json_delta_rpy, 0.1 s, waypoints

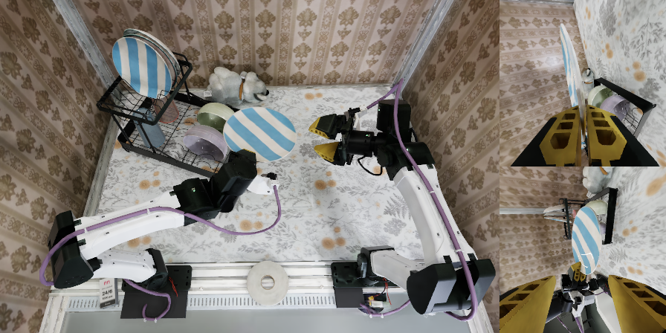R 277 -146 314, 39 85 -36, -17 -32 -93, 69. L 257 26 269, 86 -31 -41, -35 23 -91, 5. Camera -162 8 948, 50 2 -87, -1 -100 -3

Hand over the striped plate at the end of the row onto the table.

{"right": {"position": {"x": 0.0, "y": -1.0, "z": -1.0}, "rotation": {"roll": 0.1, "pitch": 0.2, "yaw": 0.1}, "grip": 0.70}, "left": {"position": {"x": -1.6, "y": -1.4, "z": 21.2}, "rotation": {"roll": -5.0, "pitch": -1.9, "yaw": 0.1}, "grip": 0.00}}
